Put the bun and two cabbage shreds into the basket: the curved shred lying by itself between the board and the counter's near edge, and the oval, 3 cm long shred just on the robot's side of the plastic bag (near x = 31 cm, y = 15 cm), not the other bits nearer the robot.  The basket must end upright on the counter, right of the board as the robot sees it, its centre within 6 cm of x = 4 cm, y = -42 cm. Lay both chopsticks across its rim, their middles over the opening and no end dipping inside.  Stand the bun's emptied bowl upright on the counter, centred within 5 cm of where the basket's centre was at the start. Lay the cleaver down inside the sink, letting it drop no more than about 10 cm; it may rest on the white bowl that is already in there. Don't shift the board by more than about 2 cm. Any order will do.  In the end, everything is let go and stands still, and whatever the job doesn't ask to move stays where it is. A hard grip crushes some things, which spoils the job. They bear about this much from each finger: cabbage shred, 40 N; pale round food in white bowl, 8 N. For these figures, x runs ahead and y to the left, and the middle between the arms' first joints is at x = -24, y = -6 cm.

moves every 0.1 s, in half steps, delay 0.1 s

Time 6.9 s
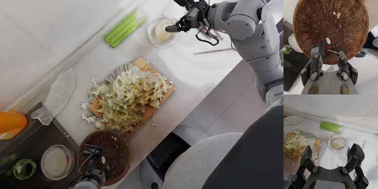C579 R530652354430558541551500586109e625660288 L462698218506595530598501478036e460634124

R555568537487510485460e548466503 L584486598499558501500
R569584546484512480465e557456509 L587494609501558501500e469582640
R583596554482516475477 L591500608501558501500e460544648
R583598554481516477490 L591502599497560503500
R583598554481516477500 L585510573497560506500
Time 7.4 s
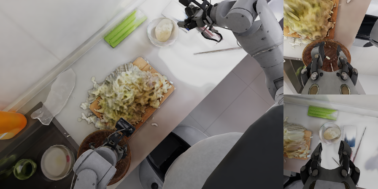C579 R547673365446575538560503580056e632655289 L485697243519596521573500432036e453648153

R583598554482516475500e530450527 L579516553498558509500
R583596554482516475500e526446534 L574524532496558510500e485482603
R587596556482516475500 L572526522496558510500e493482597
R577588555484514480500 L572530517496558510500
R570578553486514479500 L572532517496558510500
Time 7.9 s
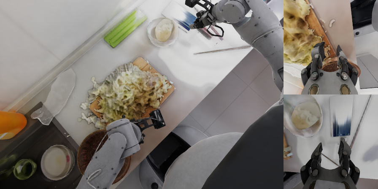C579 R567699376467590528569502572056e633649294 L504703251520598508528502404036e450646180

R553554543492512485500e489474533 L560536520496554510500
R538534532494510492500e495476526 L551538525498548511500e519480585
R527512524498506496500 L532532521499534507500e509470568
R513498515 L516522515499526507500
R509492511 L502512510499512504500
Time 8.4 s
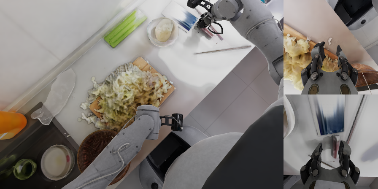C579 R574709381476594523572501569056e630646299 L516710256516599500492501400036e454645197

R509492511 L503504503
R508492510
R508492510
R507496507
R504498504
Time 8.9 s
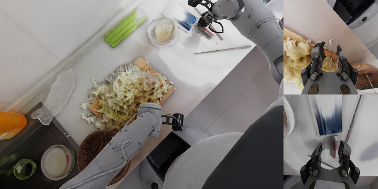C579 R575708382476594525573501568056e631646299 L516711256515599499488501401036e455644199

hold
hold
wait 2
R500506503 L500504500
R502510504 L500508500
R500510506500498500500 L501510499e491480513
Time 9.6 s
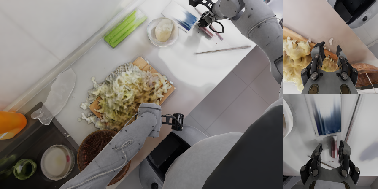C579 R576709383476594525573500568056e631645300 L516712257514599500488501401036e455643199

R500508506 L501510499e487468518
R499508507500496500500 L493508502
R499508507e499492507 L496508502
R499510507e499492507 L500510500
R503506508501498499500 L501508499e491468519
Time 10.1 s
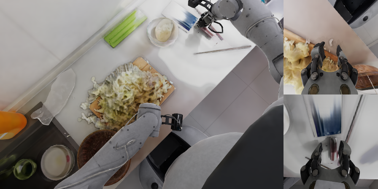C579 R576712384476594524572501570056e629645300 L516714257514599500488501401036e453640201

R502506507 L503510497e488458525
R499508507 L493508502
R500510506500496500500 L497510500
R499508504 L501508501e499480516
R499508504 L503510500e498474520
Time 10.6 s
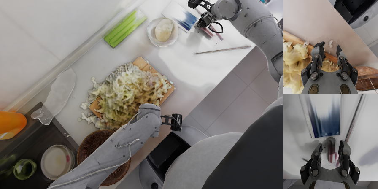C579 R577714385476594524570500571056e628645301 L517716256515599499489501401036e452635204

R496510502 L496510502
R497512500 L497510500
R497512500 L500510500
R497510500 L501512499e502482515
R497506500 L501512499e501476520
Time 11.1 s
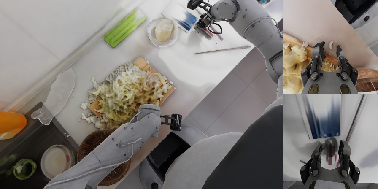C579 R576717385476594524570500571056e628646301 L517719256516599499489501401036e452632206

L496510502
R500500500 L500500500500500500500
L500500500
hold
hold
R499500501500500500460 L500502500500500500464
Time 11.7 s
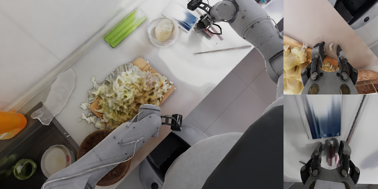C579 R577718385476594524570500571056e627646301 L517719257515599499488501401036e452630208

R499500501500500500460 L500502500500500500464
R500498500500500500460 L499500499500500500477
R500498500500500500473 L500500500500500500493
R500500500500500500473 L500500500500500500493
R499500499500500500473 L500500500500500500493
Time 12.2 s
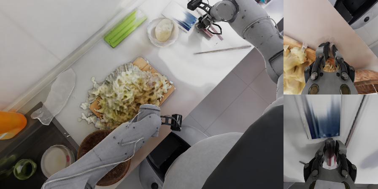C579 R576718385476594524570500571029e628645301 L517719256515599499488501401008e450628206

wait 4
R501474499 L497472497501494499493
R504448498 L493446496500488497493
R506408503 L476414491503478494493
R508384500 L461396481505470494493
R499386486503488500490 L430416458505468494493
R490398469503476500490 L409446436504468493493
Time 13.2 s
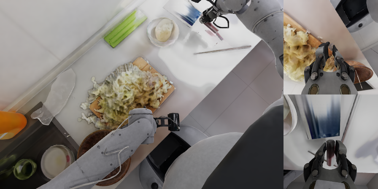C579 R577697382475594522568501573029e635638301 L509700251520598504509503400008e442620194

R479444432503460500490e555426490 L393472427501468493493
R472480404503448500490e559430480 L391482430502468491493
R479504386501442493490 L381492440503468494493e492484343
R474508387500442494490 L376498449503468494493e508486361
R467504388499444499490 L376512457502466491493
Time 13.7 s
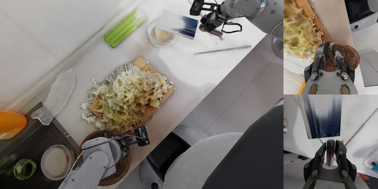C579 R570689362468594512534500594028e644628298 L484696236524596511533503406008e435614162

R465500387499444501490 L371524463501464493493
R464500388500444503490e518490484 L403558473500464494493
R464500388500444500490e514476494 L435584479500468494493
R468502387500442497490 L472578480498478493493
R465502390500442500490 L484558485498484496493
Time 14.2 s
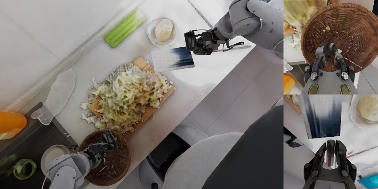C579 R560689330467594492478500598028e647626295 L459710229526594521560501420008e438614146

R460508390500444500490 L494528495500494497529
R458510391500446500490e483438542 L500510497499500499529
R454514387500462500490e470404559 L501500501500500500522
R457522384501478496490 L500500500500500500505
R455528383501480496490 L497476497500492500500
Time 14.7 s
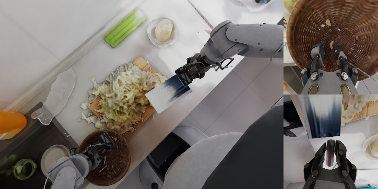C579 R548692305468593481447499585028e642615302 L459714228526594521562500422035e439615145

R462536387502478491490 L496452496501484499500
R455542377498478493490 L481418494506472500500
R453540376500478494490 L470400486506464500500
R455552389498480496490 L436416469506458500519
R457566399497482497490 L407442453507456498519
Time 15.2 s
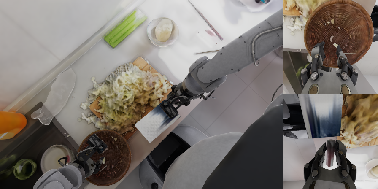C579 R534701275473594479435499576028e606594320 L453696224522593530581500441043e443608133

R473570435499488499490 L391464441506456500511
R484566458499492499490 L388474438506458500500
R494554483 L398480442504462498500
R497540492 L406480446503464500500
R499520499500500500524e469496496 L432484462503474500500
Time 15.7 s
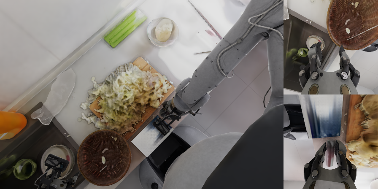C579 R529715266475594477431500573028e586602323 L430690211512591539595500470054e452601120

R500506500500500500524e471482496 L451488474503484500500
R500500506501498499519 L475494488501492499500
R500502506 L490496496
R499502504
hold
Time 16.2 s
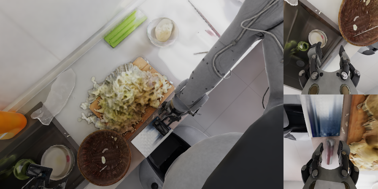C579 R529716265476594476431500572049e582599322 L422688206509591541598500480054e454600118

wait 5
R500474500
R500446500
R481418497499508501496
R464402495496516502500
R433414487490532502500
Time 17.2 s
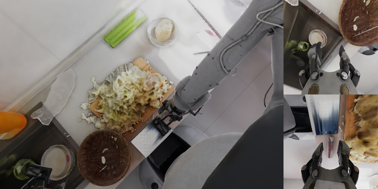C579 R527702265476594476436503577047e584595322 L421688206508591541598500480054e454600118

R412434484487548502500
R403450479486554501500
R403456473483552498500
R401472469483552498500
R399484468483552501500
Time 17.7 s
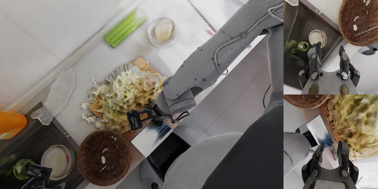C579 R503689261466591479480515597046e577596320 L421688206508591541598500480054e454600118

R405500459482550499500
R403510458481552497500e417546475
R410522456483548498500e416546467
R418526460487542499500
R442524466489532498500
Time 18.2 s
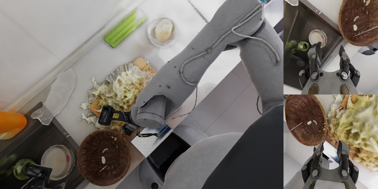C579 R479692253457589484525529592046e561607315 L421688206508591541598500480054e454600118

R459516471489522498500
R482508484494510497500e477500487
R495502493e487484494
hold
hold
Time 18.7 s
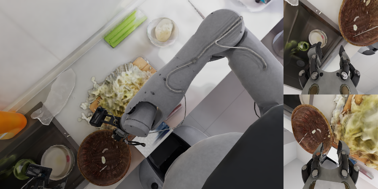C579 R474694250457589484534532588046e555612312 L421688206508591541598500480054e454600118

hold
hold
hold
R494520500
R487538499
R486550498
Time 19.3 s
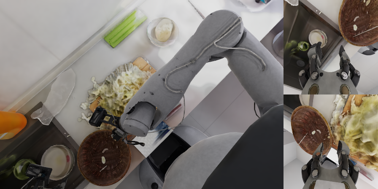C579 R473697250457589484534533588046e553613311 L421688206508591541598500480054e454600118

R483550495e466494477
R483542495e465484476
R484532499
R490516499501500501460
R500510503503500500460e491494495
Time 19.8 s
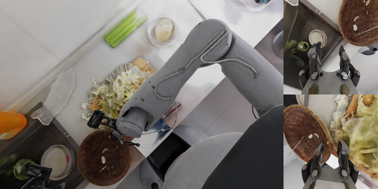C579 R469705248457589483534533588039e548613307 L421688206508591541598500480054e454600118

R501504501500500500469e494490497
R499500501500500500488
R499498501501500501494
R499498501501500501494
R500498500500500500494
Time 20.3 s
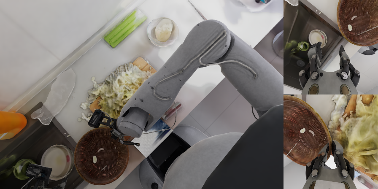C579 R469707249457589484535532588008e548612307 L421688206508591541598500480054e454600118

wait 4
R501474499
R503448497500504500494
R510412504500508503494
R523392510500510503494e528414517
R555408534500512503494e554408530
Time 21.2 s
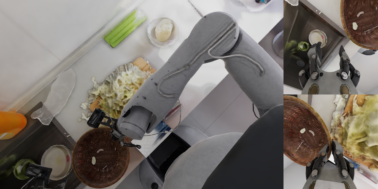C579 R473692249457589485540533586008e553605310 L421688206508591541598500480054e454600118

R582432559503512503494
R607466573501512499494
R608478577500512500494e618450540
R606490586500514500494e623450528
R603492592501514501494
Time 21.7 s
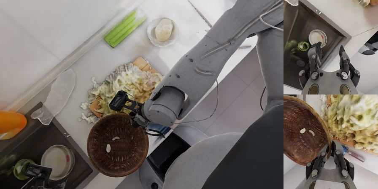C579 R497682265455589490547533582008e577591318 L421688206508591541598500480054e454600118

R602496590500512500494
R602498587500514500494
R599496590500516500494
R600496586499514501494
R600498586499516501494
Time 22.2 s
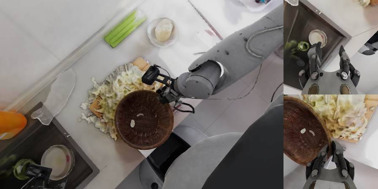C579 R523683287455589495554531578007e613588316 L421688206508591541598500480054e454600118

R599498585497516503494
R594498581496514504494
R593496579496512507494e559406418
R616502601502512504494e525354417
R643504622506518500494e514360413
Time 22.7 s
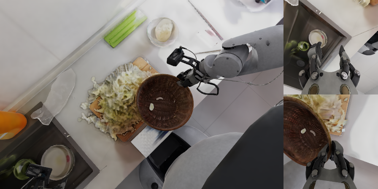C579 R544684302452588494557536574007e639587302 L421688206508591541598500480054e454600118

R647506621507518495494e509402427
R631510603505514494494
R616514587503510497494
R614516585503510497494
R595546574503510497494
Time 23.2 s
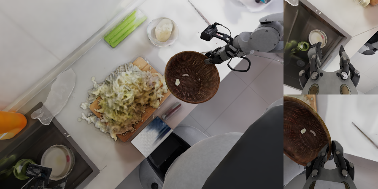C579 R575686326453588501564534569007e641571292 L421688206508591541598500480054e454600118

R576576562501510499494
R547582532497506500494
R529574519499506499494
R510556507
R506544500
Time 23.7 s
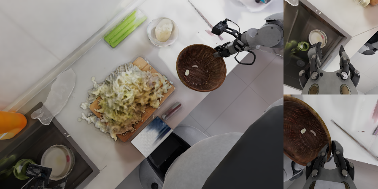C579 R587703336454589505568532566007e642580297 L421688206508591541598500480054e454600118

R501524499497500500534
R501510499499500499534
R501502499500500500526
R501502499500500500507
hold
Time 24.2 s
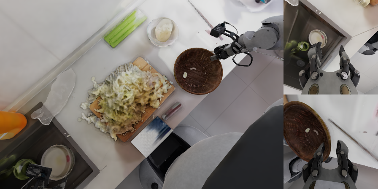C579 R587705336454589504568533565039e642583298 L421688206508591541598500480054e454600118

hold
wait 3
R511480499498510496500
R523458499498520493500
R516440509498532490540
R506434517497542486540
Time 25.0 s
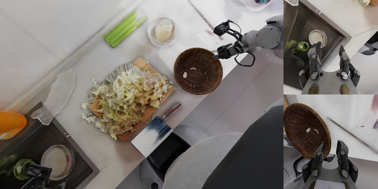C579 R590701336458590507576531557046e642579296 L421688206508591541598500480054e454600118

R462450533497546486540
R424468547497546486530
R392482550495544490518
R382488552495546490507
R378492554494548492500
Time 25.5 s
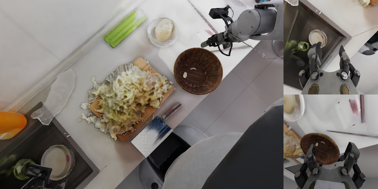C579 R578692347480596519597517516100e640580299 L421688206508591541598500480054e454600118

R374496552493548493500
R377498561491562492500e350494596
R370502571489568479500e288456604
R340518562486570477500e237462598
R317532552485568475500e202478574
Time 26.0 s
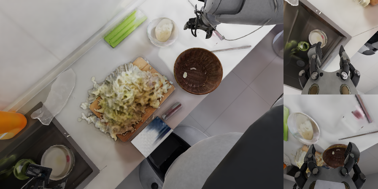C579 R561688362494597521597511478101e624591312 L421688206508591541598500480054e454600118

R322552541488548481500e223510545
R330564537494528489500e255540520
R385558522500504494500e340544497
R453542519
R487518515
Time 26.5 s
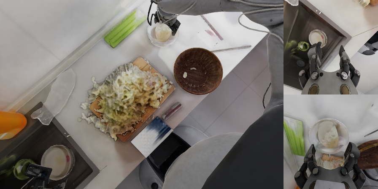C579 R531698371508599515588500453101e579592320 L421688206508591541598500480054e454600118

R495506506
hold
hold
hold
R497504500499496501500
R497510500499490501500
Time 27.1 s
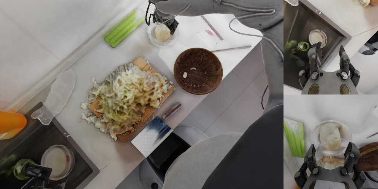C579 R530699372508599515589500454101e575595320 L421688206508591541598500480054e454600118

R499512501500488500500
R501512501501488499500e474488490
R499512501500488500500e468486487
R502506504503488497500
R500508506501494499500
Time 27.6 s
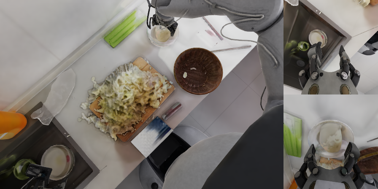C579 R530703372506599516593500464101e572594319 L421688206508591541598500480054e454600118

R499510501
R501512501e480498492
R500512500e476496491
R503510503
R499508504
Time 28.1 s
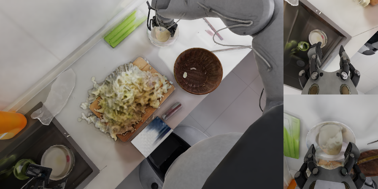C579 R529705372506599516594500465101e568595318 L421688206508591541598500480054e454600118

R501512501
R500514500
R500512500e481502494
R500512500e478500491
R500510503
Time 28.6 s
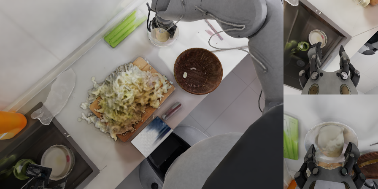C579 R530709372506599515593500464101e566596317 L421688206508591541598500480054e454600118

R499512501
R500512500500500500495
R500514500501500501495
R500512500
R501506499500500500495e487502494
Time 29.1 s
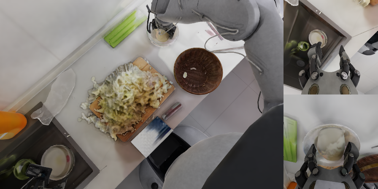C579 R530711373506598517594500465097e564598316 L421688206508591541598500480054e454600118

Re483498492
R500498500501500499495
R499496501
R499496501500500500495
R500498500500500500495
